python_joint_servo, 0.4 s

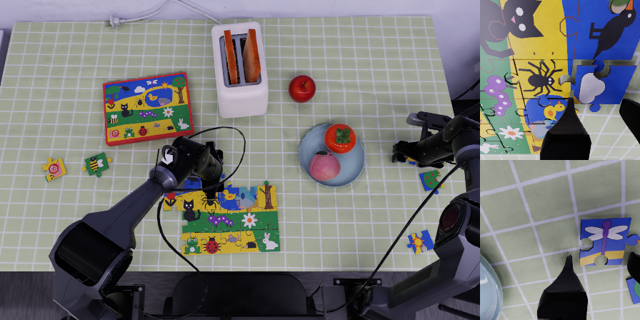R joints -27 119 -81 2 56 -16, 353 -473 13, -1 1 -100, -21 -98 -1, 65. L joints -32 115 -77 -12 50 -117, 321 50 21, 1 -21 -98, 100 2 0, 55. Camera 149 -3 848, 25 -1 -97, -2 -100 0
right.servo_j([-0.478, 2.081, -1.408, 0.038, 0.981, -0.274])
right.gripper.move(0.065)
left.servo_j([-0.559, 2.008, -1.352, -0.203, 0.876, -2.041])
left.gripper.move(0.055)

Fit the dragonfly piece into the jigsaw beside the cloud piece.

right.servo_j([-0.478, 2.081, -1.400, 0.038, 0.969, -0.284])
left.servo_j([-0.560, 2.011, -1.341, -0.204, 0.873, -2.039])
left.gripper.move(0.049)
